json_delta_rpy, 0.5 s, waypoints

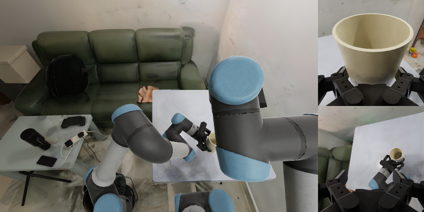R 264 -196 881, 49 -35 -80, -86 -10 -49, 85. L 314 -318 402, -39 -77 -50, -89 45 0, 80. Camera -43 27 1259, 62 -2 -78, -4 -100 0

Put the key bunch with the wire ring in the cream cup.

{"right": {"position": {"x": 1.6, "y": 0.1, "z": 1.5}, "rotation": {"roll": 0.0, "pitch": -0.1, "yaw": -0.1}}, "left": {"position": {"x": -75.7, "y": -54.4, "z": -56.6}, "rotation": {"roll": 0.0, "pitch": 0.0, "yaw": -15.6}, "grip": 0.47}}
